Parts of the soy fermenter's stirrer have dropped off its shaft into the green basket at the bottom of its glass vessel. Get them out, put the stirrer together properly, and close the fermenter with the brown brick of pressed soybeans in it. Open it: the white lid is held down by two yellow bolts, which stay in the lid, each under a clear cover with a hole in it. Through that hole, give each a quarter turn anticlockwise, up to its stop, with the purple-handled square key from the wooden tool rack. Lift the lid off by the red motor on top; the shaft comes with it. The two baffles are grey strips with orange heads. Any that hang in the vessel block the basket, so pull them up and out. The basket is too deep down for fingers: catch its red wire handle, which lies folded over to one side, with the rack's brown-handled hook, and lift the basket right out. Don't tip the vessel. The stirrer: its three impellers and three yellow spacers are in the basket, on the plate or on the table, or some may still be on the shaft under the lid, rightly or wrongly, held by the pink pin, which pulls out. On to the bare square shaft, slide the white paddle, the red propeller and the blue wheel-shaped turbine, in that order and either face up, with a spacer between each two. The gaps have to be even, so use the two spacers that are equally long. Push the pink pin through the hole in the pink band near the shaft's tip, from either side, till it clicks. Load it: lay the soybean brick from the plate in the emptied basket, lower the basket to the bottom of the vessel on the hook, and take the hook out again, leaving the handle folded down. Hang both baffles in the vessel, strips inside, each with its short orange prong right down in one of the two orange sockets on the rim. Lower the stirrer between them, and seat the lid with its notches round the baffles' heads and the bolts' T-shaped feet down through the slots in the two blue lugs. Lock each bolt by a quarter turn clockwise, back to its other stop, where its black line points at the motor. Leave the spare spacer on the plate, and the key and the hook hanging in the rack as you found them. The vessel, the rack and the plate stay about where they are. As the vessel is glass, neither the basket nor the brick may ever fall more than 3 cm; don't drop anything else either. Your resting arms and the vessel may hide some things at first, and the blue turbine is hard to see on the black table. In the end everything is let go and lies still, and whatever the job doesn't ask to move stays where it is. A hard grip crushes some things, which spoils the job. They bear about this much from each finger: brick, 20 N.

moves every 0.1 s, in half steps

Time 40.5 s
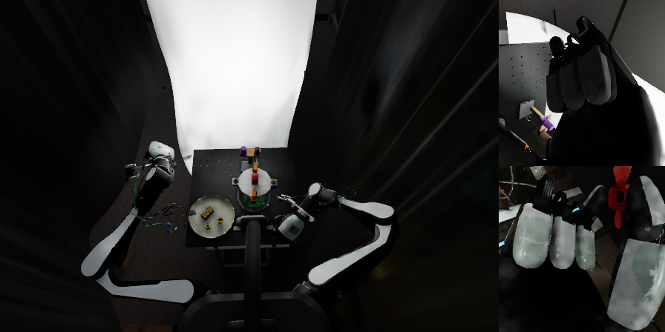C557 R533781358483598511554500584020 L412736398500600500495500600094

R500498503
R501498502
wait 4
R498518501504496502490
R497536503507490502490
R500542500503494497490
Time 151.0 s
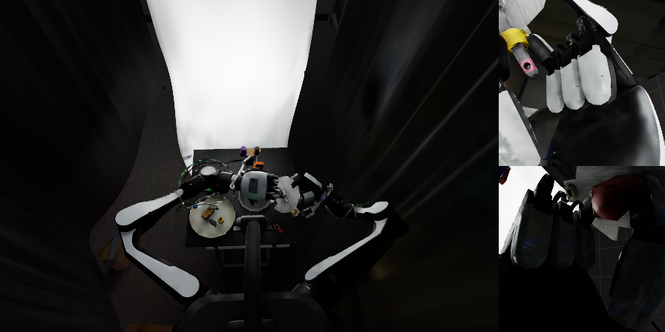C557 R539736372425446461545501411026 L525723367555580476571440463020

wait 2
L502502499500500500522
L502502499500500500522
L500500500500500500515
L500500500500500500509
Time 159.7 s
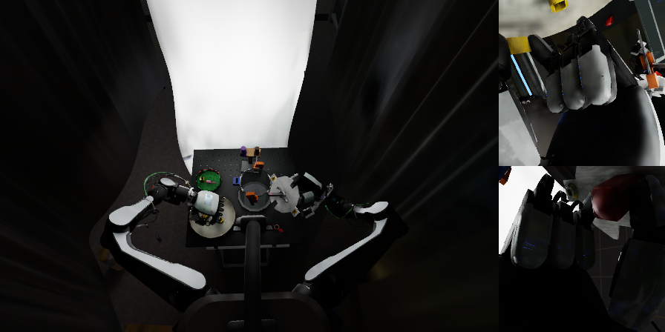C557 R539736373425446461545501411026 L459778360503571430600500504018

L497514500
L506502500
hold
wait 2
L500520503500494497490
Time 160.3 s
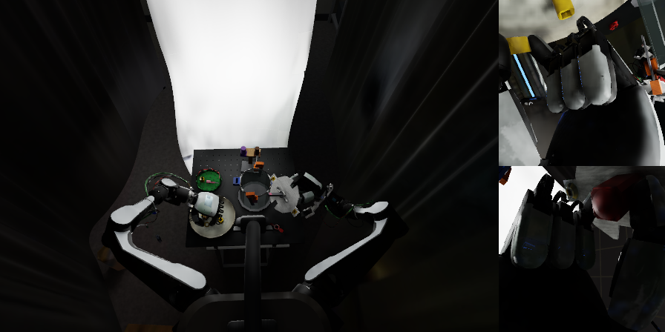C557 R539736373425446461545501411026 L459779360501571429600501503018

L498540504502488493490
L493546498499492498490
L492540491496496501490
L499522496
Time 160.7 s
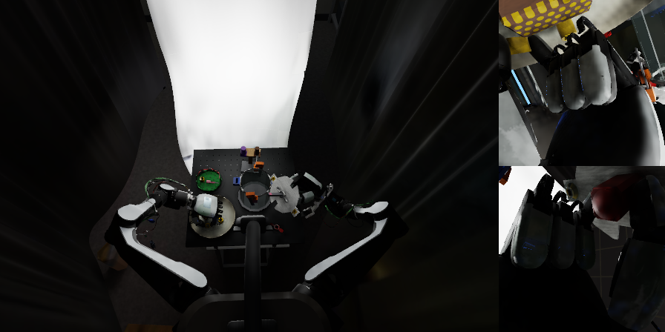C557 R539736373425446461545501411026 L459786361509571430599497510018

L500510497
L500504497
hold
hold
L500502500500502500518
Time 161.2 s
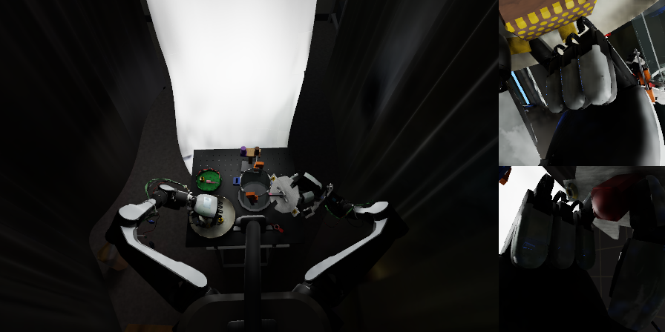C557 R539736373425446461545501411026 L459786361510571430599496510018

L502502499500502500518
L502502499500500500513
L497504497500500503507
L496504498500502503506
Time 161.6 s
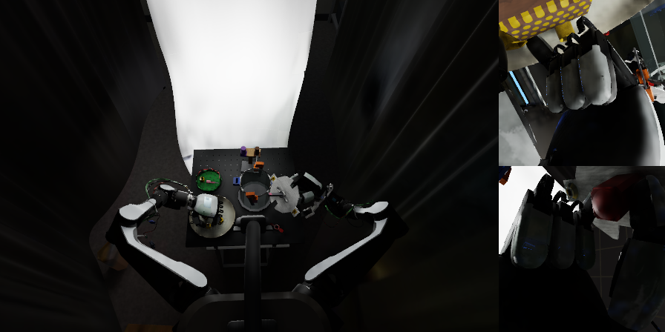C557 R539736373425446461545501411026 L460786361511571430599495510023

L494504500500500503505
L494504500500500503505
L496482498500500503505
L497462500501500502505
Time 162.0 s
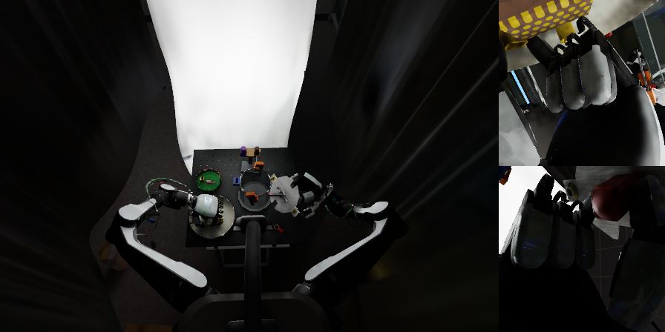C557 R539736373425446461545501411026 L459786360507570429600499509024

L500446503502500499505
L504434507502496493500
L506452510503496492500
L504474507
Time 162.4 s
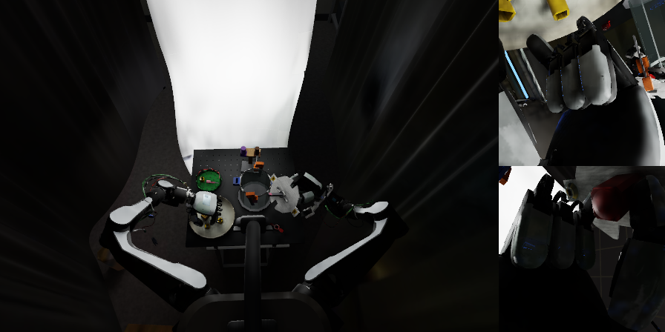C557 R539736373425446461545501411026 L459778361507571430600499509025

L504486505
L505488503
L507488502
L507488502
L507492502
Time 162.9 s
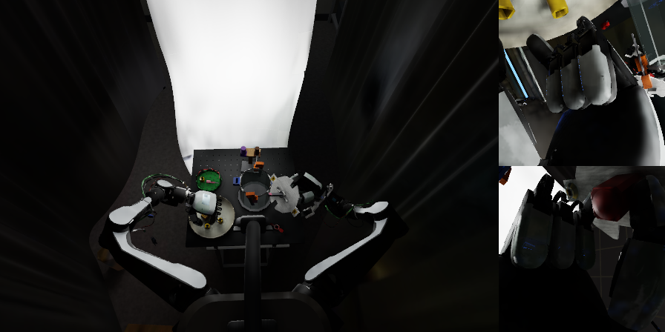C557 R539736373425446461545501411026 L459778361508571430600498509025

L504494502
L503496500
hold
hold
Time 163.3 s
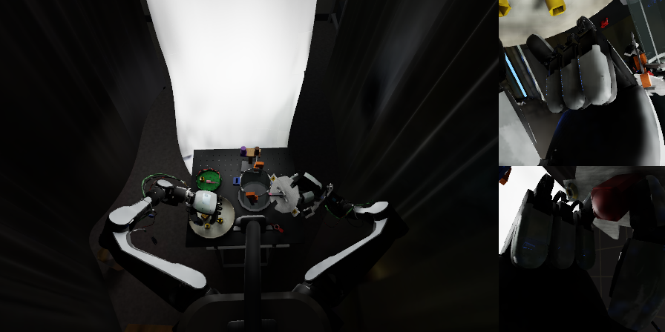C557 R539736373425446461545501411026 L459777361509571430600497509025

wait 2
L505488503509484498508
L512476508518468493508
L511476506519450497506
L505484503517440504505
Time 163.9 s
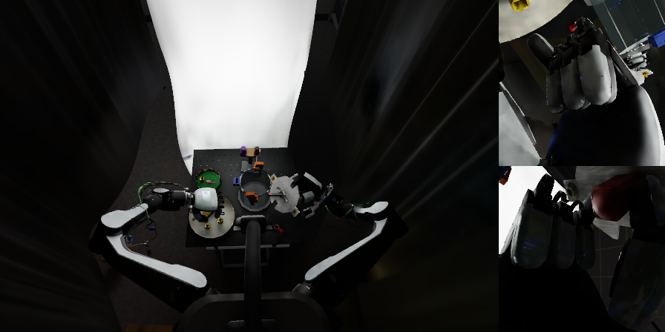C557 R539736373425446461545501411026 L465773365531578445593487534028

L508498501508432512505
L515512495499430517505
L522518494489442518500
L529516488481456514500
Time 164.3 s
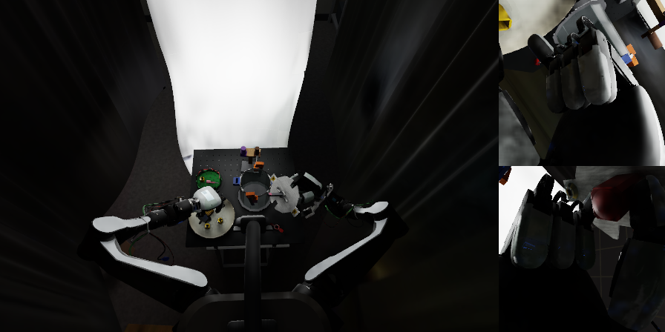C557 R539736373425446461545501411026 L466774369544582464568495573028

L525508492488478508500
L519502486
L508502493
hold
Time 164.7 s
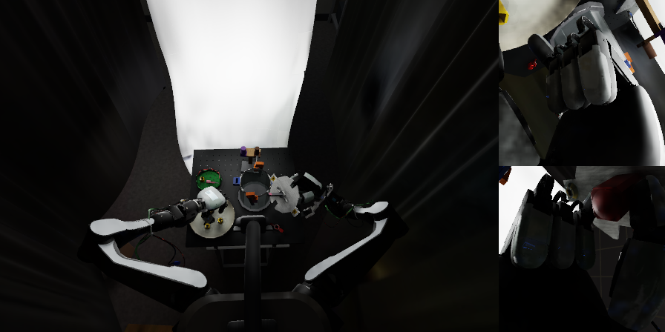C557 R539736373425446461545501411026 L469774368545582464564498577028

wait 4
L507518496
L516536494497500503500
L519546489
L518546490
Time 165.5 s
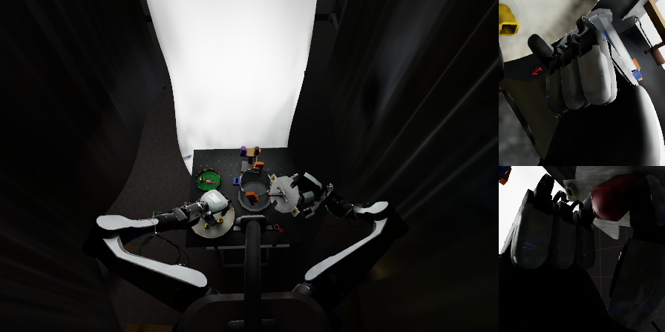C557 R539736373425446461545501411026 L472780367544582463564500577028

L510542494
L507538496
L505522496
L503510497
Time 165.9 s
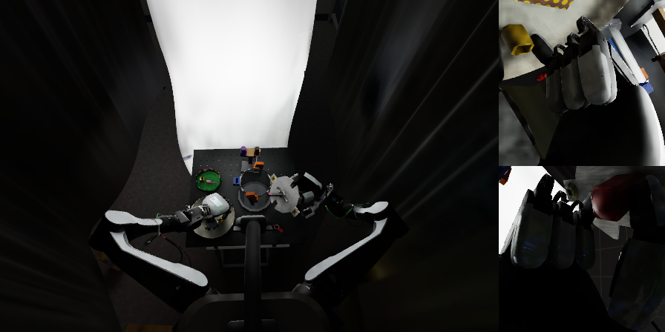C557 R539736373425446461545501411026 L473786366544581462564501577028

hold
hold
hold
hold
L500500500499498498469
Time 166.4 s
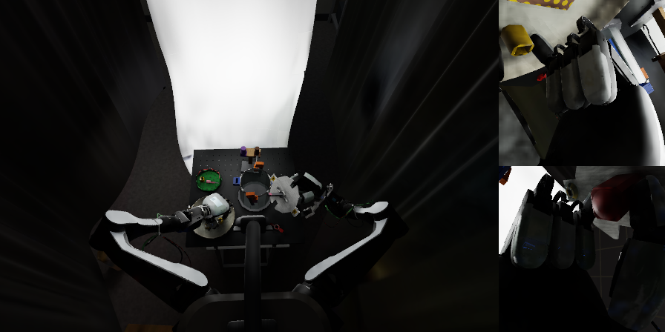C557 R539736373425446461545501411026 L473786366544581462564501577024

L500500500499498498469
L500500500500500500483
L500500500500500500487
L500500500500500500487
L500500500500500500487
L500474500
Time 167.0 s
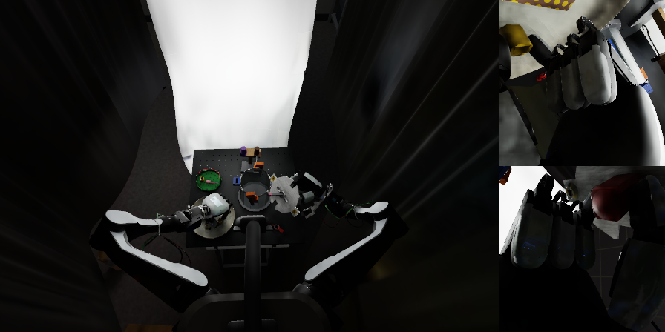C557 R539736373425446461545501411026 L473786366545581462564501577018

L500448500
L508418503506502495490
L517398504514504488490
L534384500523510475490
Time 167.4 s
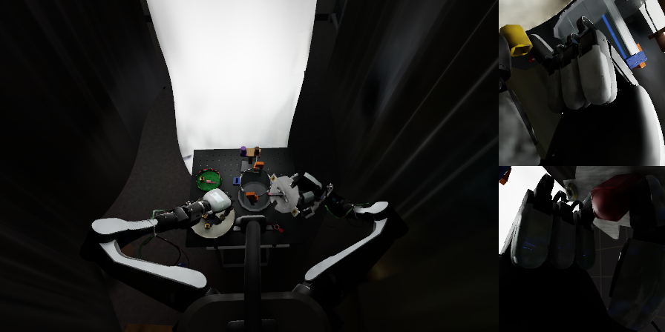C557 R539736373425446461545501411026 L477771365549579463567494574018

L547380496529514467490
L554378495530516464490
L557378493530516464490
L559378494531516463490
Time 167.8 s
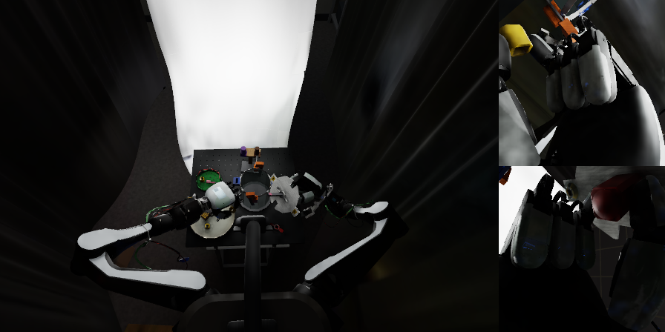C557 R539736373425446461545501411026 L489749364564571471570463562018

L562380492530518461490
L563382490530518461490
L565382489530518461490
L562392489527518464490
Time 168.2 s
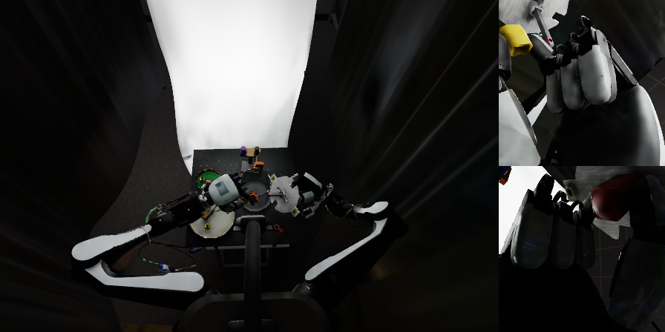C557 R539736373425446461545501411026 L500726363577559476563436544018

L559400489525518468490
L553430491519514476490
L549454495513512481490
L548492503505508490490
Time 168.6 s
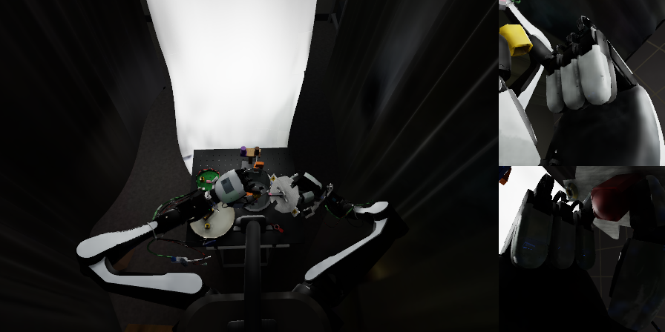C557 R539736373425446461545501411026 L509714361584549476555422531018

L547520512
L534518505
L519510494
L507502496
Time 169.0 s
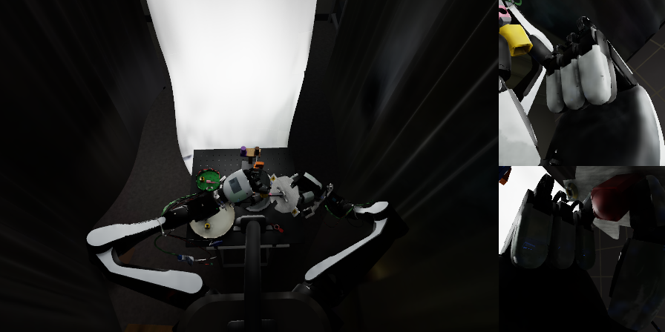C557 R539736373425446461545501411026 L515716362583549474555422529018

hold
hold
L506502500501496502490
L510506499501494504490
L509506495
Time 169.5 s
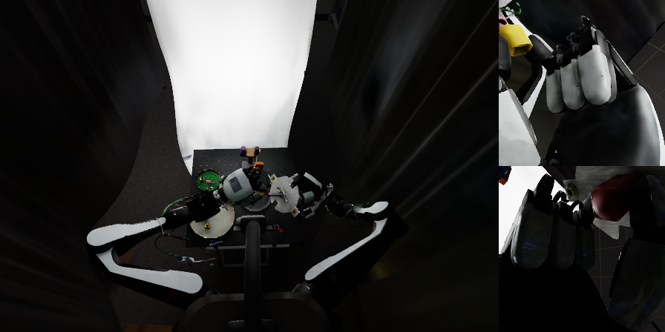C557 R539736373425446461545501411026 L515717364584550478555422531018

L506502492
L503500497
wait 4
L502498496502500499490
L506496492503502495490
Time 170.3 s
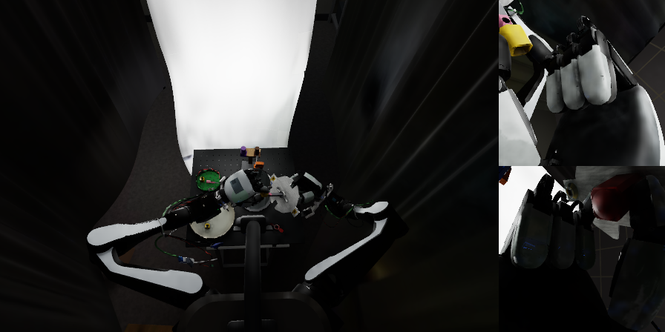C557 R539736373425446461545501411026 L515717363584550478555422530018

L505498493503502495490
L503502497
hold
hold
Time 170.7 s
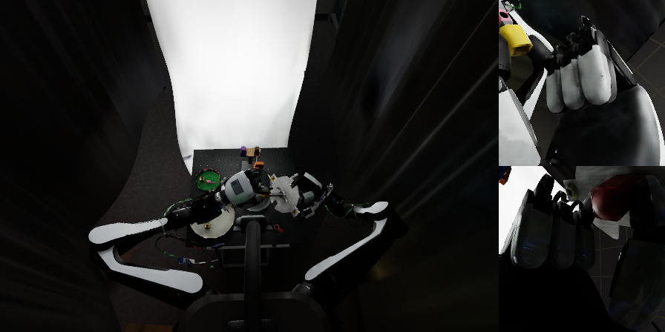C557 R539736373425446461545501411026 L516717362584549477554421529018

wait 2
L501502502
L503504503
L510510505
L517514507
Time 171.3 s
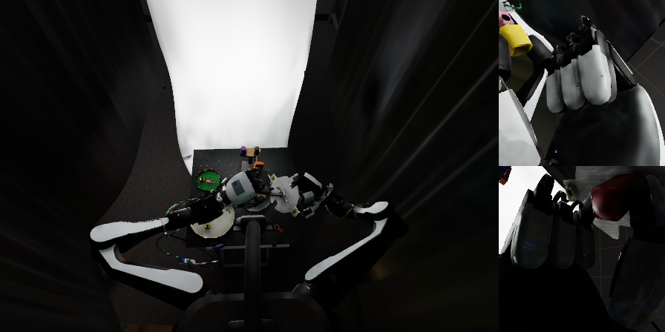C557 R539736373425446461545501411026 L517717362584549478554421529018

L528522510
L535528512
L542532511
L545532512
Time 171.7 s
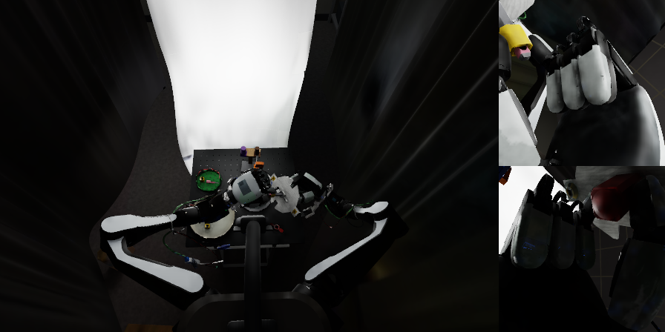C557 R539736373425446462545501411026 L523723366584549478554421529018

L531522505
L516510500
L506502498
hold
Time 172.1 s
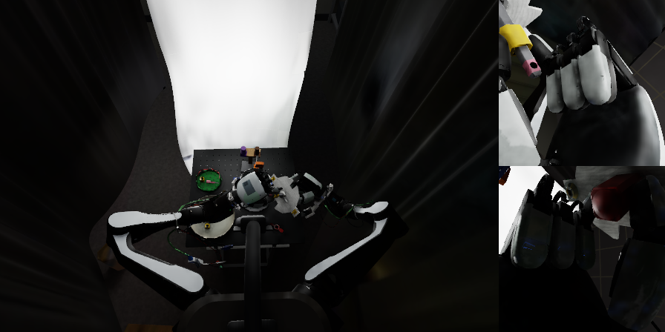C557 R539736372425446461546501411026 L525725366584549477554421529018

hold
L502498499500502500521
L500498500500502500521
L500500500500502500515
L500500500500500500510
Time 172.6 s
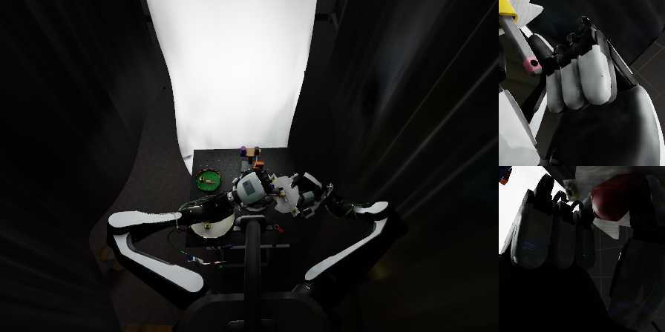C557 R539737373425446461545501411026 L525725366584549476554421529026

L500500503500500500507
L500500500500500500505
L500500500500500500505
hold
L485488495
L471476488
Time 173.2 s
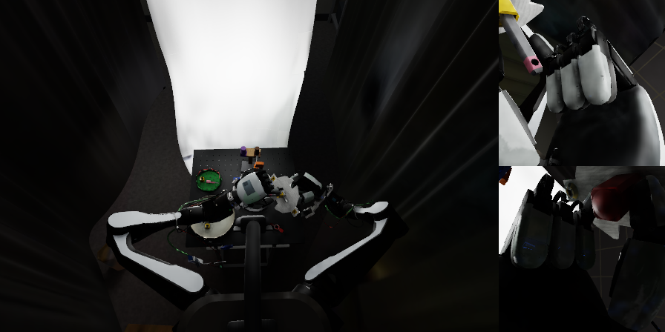C557 R539736373425446461545501411026 L525724365584548475554421529028

L454464487
L446456483
L447460488
L448464492504494502500
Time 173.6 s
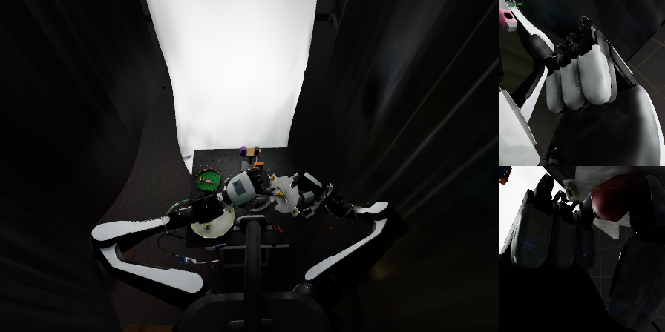C557 R539736373425446461545501411026 L517717361584548474554421528028

L466480498501494502500
L483492504
L493498504
hold
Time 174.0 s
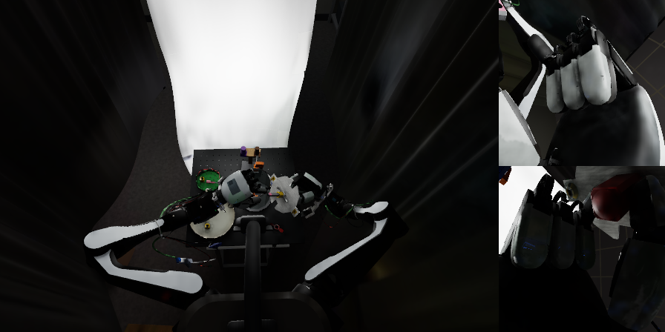C557 R539736373425446461545501411026 L514715362584549477554421529028

hold
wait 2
R524494516502506499490 L500500500500500500506
R547490530502510496490 L500500500500500500506
R581484551506518492490 L521512487498496507505
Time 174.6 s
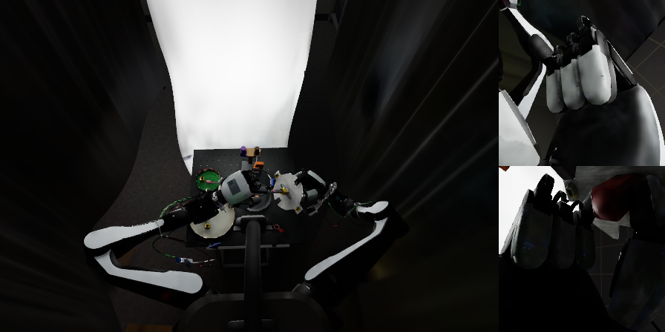C557 R545735376424446464542501409026 L514715362584549478554421530030

R602480563509522489490 L540524476493492514505
R610478569508524488490 L557532456489494518505
R610480569509524486490 L569534445487494519500
R591486556508520488490 L572534440484496519500
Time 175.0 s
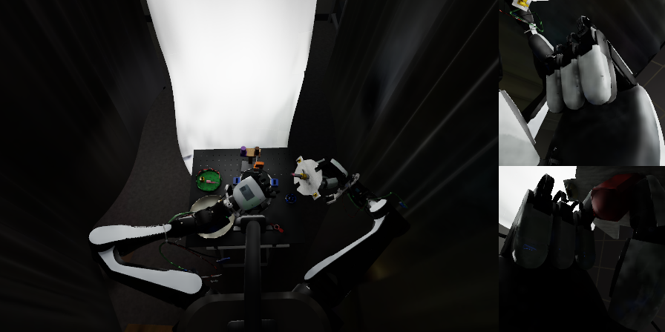C557 R565730389416452474527504404026 L522722359579559485559431542031

R573490545506516489490 L577534433483500517500
R540498521502508493490 L577534436486500517500
R515504508 L578534438486500515500
R502506499 L579534442486498515500
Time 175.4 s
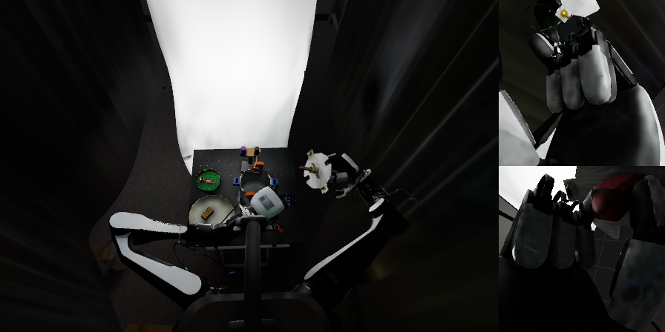C557 R572728393413456478522505403026 L531730353572568486564444552031

R500506500 L576536447485496516500
L574540451485496516500
L572544458488496516500
L568552468486492517500
